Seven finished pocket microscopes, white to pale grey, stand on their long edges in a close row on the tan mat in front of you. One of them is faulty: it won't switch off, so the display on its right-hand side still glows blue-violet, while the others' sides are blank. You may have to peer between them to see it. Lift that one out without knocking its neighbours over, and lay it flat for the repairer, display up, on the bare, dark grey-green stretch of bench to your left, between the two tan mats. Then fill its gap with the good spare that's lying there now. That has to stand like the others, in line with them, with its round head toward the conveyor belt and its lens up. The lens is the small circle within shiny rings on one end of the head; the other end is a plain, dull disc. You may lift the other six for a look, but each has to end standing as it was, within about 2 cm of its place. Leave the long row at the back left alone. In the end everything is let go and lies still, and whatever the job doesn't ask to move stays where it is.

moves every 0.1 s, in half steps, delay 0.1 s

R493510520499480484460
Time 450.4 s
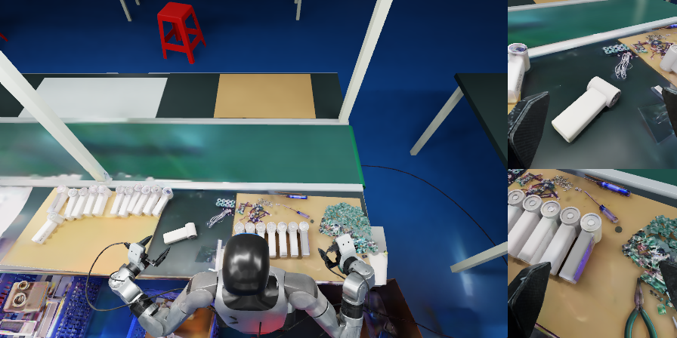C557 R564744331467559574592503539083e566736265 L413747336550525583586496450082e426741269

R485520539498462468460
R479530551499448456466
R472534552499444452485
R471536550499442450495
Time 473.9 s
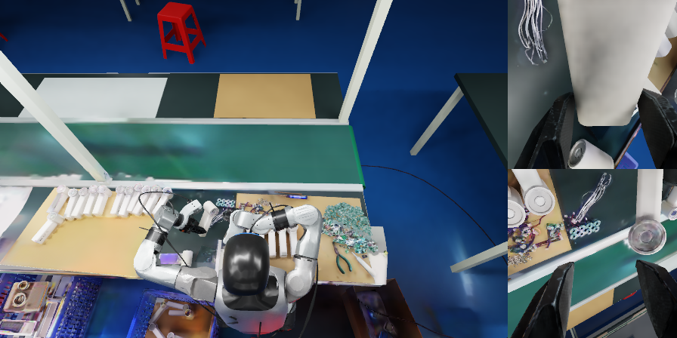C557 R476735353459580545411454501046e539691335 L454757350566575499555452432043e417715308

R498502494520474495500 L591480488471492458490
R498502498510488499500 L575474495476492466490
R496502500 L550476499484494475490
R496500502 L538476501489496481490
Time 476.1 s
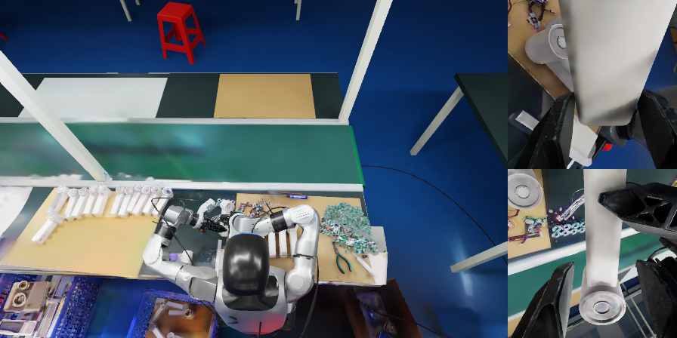C557 R471743357454575547412453488046e537697337 L470753348583556491543428446043e419721314

R495514512
R498510506
R500504502
hold
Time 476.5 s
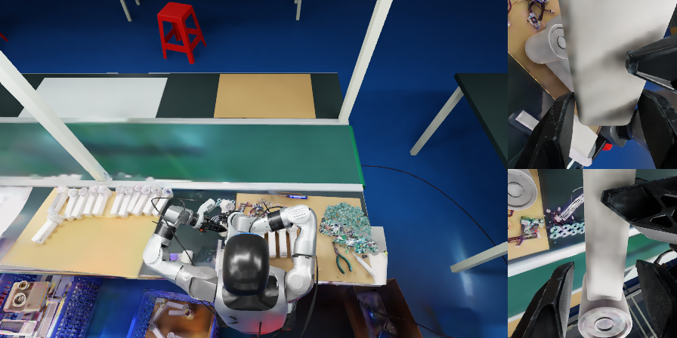C557 R470745359454575548412454488046e535698338 L470753348583555491543428446043e419721314

R502502500500500498460
R502502498498500498460
R500502498498500498469
R500502498500500500475
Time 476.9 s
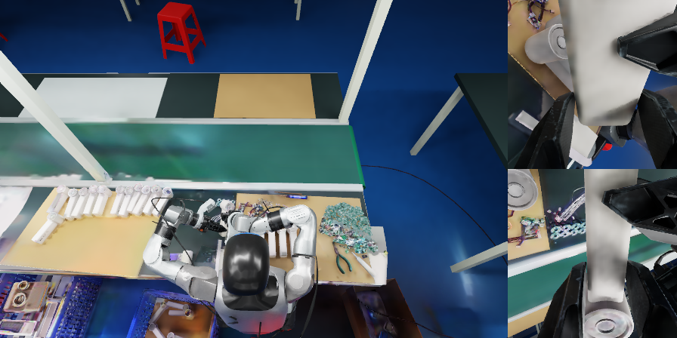C557 R470745359454575548412454488027e535698338 L470753348583556491543428446043e419721314

R500500498500500500475
R500500498500500500475
hold
hold
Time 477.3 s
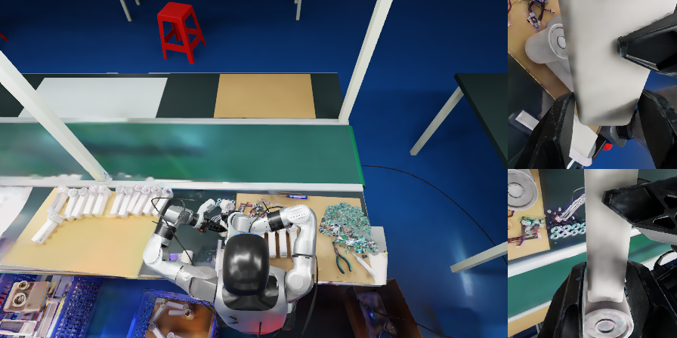C557 R470745359454575548412454488027e535698338 L470753348583556491543428446043e419721314

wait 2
L500500500500500500525
L500500500500500500525
L500500500500498500521
R498496504 L498506500498498502505
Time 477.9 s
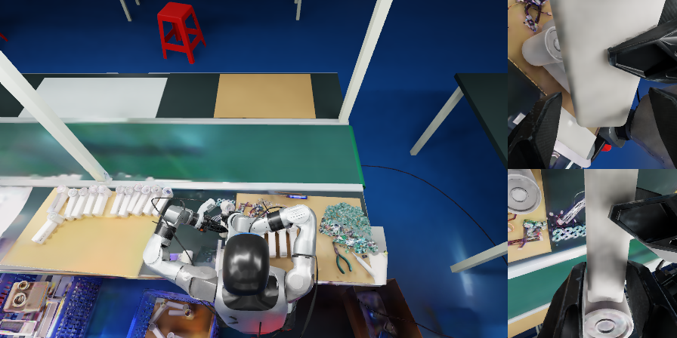C557 R470746358455576547412455488027e535698338 L471752348583554491541427445065e419721314

R498496504 L498504500
R500496504 L496506500
R500496504 L496506500
R520508501500500500490 L482492503
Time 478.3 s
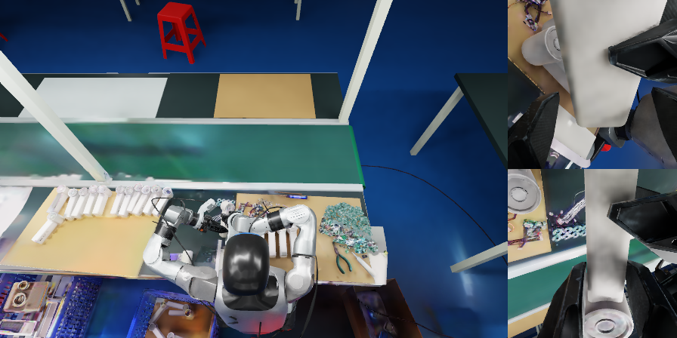C557 R470746358455576547412455488027e536699337 L471752348583555490542427446067e419721314

R542520499498500500490 L466482504
R583526491487496489490 L466488504508498501500
R609524483475494480490 L472500504516494499500
R632520475466492472490 L486502503512496497500
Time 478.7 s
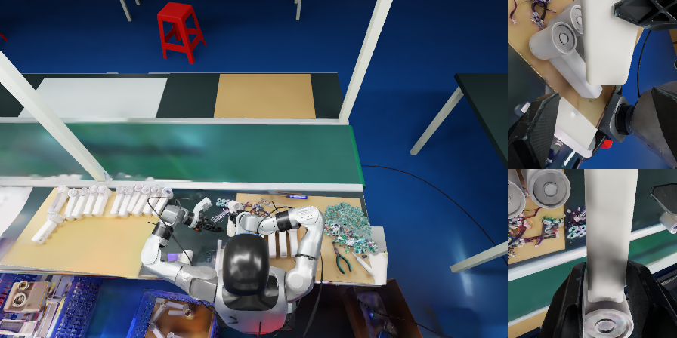C557 R484747360458579545410457492027e546698334 L465752348583555494543429445067e418719313

R639524463460488469490 L500494504510500497500
R643520463462490469490e576496447 L504492504
R647520464462492469490e563504450 L502494502
R645520464464492470490
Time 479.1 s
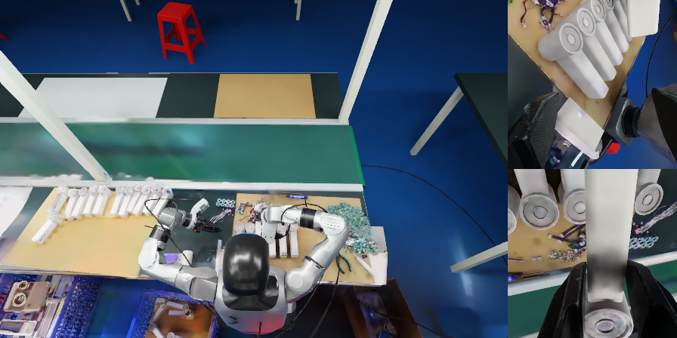C557 R510750357473593527404473497027e560695325 L465751349584555496543430443067e417719310

R645518466466494472490
R637526465466496474490
R631532465468498474490
R606532469475498478490
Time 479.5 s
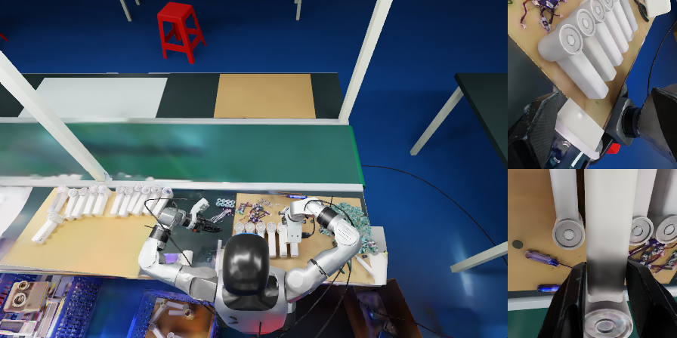C557 R534753353488599510401488498027e567696319 L465751349584555496543430442067e417718310

R592532474481500481490e515522489
R562526478485500487490e510522495
R543516487491498491490
R520504495496498496490
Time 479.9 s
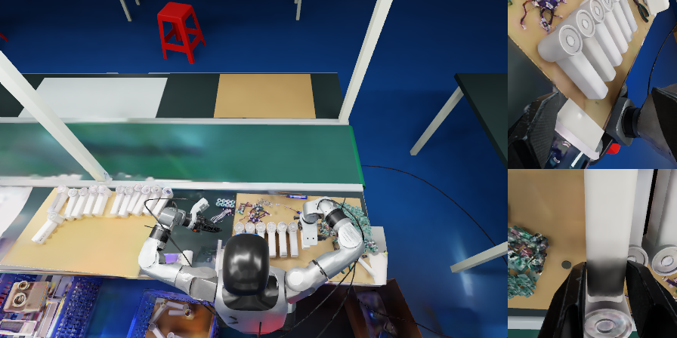C557 R547757350498600502400498500027e569698317 L465751349584555496543430442067e417718310

R511506493
R501504490
R501504490
R501504490
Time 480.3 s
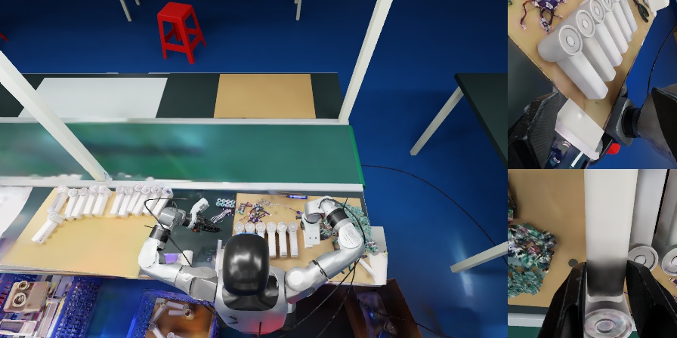C557 R548758350499600502400499499027e569699317 L465751349584555496543430442067e417718310

R499504492
R499504492
R498502494
R500502496
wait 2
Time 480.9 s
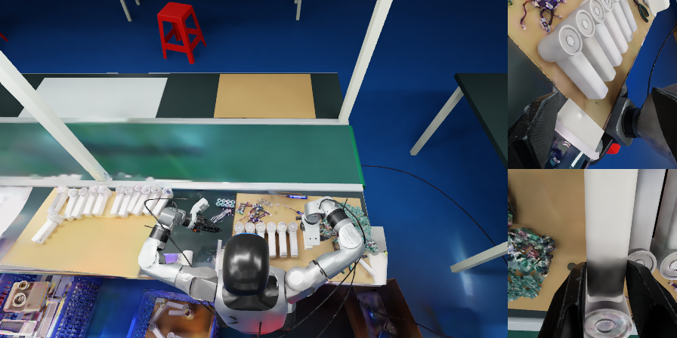C557 R548758350499600501400499499027e569699317 L465751349584555496543431442067e417718310

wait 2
R500512498
R498524494500502502490
R498538498
R498542504
